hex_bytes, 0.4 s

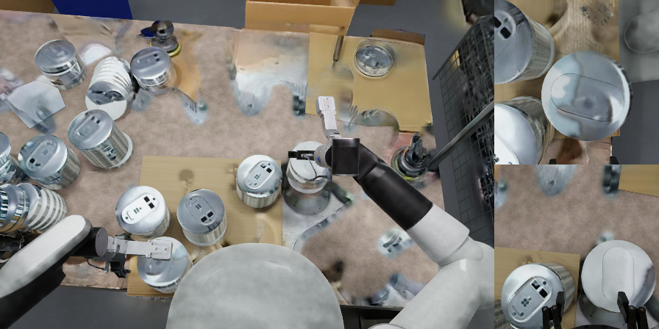R 184 1015 468, -17 88 44, 99 16 7, 68. L -286 1044 191, 10 99 7, -3 7 -100, 69. Camera 1204, 2 92 40, 100 -2 0

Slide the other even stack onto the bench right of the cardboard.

80080080080080080000772D8B8AB777F7D97E901F
